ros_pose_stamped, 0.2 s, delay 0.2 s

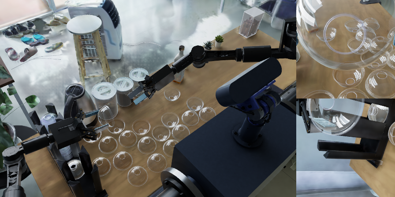R 481 2 310, 14 91 -38, 22 -41 -89, 83. L 500 142 277, -5 -98 -18, -99 7 -14, 74. Camera -120 393 1114, 53 -42 -74, -62 -79 0
right_pose: {position: {x: 0.4811, y: 0.0024, z: 0.3096}, orientation: {x: -0.830, y: -0.054, z: -0.120, w: 0.542}}
right_gripper: {position: 0.0832}
left_pose: {position: {x: 0.4996, y: 0.1422, z: 0.2770}, orientation: {x: 0.490, y: -0.593, z: 0.472, w: 0.431}}
left_gripper: {position: 0.0737}

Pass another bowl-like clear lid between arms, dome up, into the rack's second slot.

right_pose: {position: {x: 0.4856, y: -0.0224, z: 0.3016}, orientation: {x: -0.844, y: -0.084, z: -0.146, w: 0.510}}
right_gripper: {position: 0.0844}
left_pose: {position: {x: 0.5027, y: 0.1584, z: 0.2797}, orientation: {x: 0.474, y: -0.648, z: 0.464, w: 0.374}}
left_gripper: {position: 0.0731}
